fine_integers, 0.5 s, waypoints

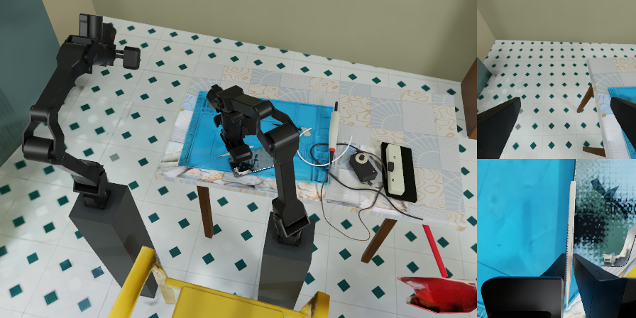R 240 -77 42, -2 -2 -100, -83 -55 2, 5. L 354 298 282, 77 0 -64, -1 -100 -1, 86. Camera -535 -261 1148, 56 12 -82, 20 -98 0
24029,-7693,4216,27447,-14738,-54,546,35420,29805,28159,-28464,197,-13275,8600

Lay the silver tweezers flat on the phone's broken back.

23564,-9697,4330,27471,-14768,-42,0,35421,29807,28169,-28466,198,-13268,8600
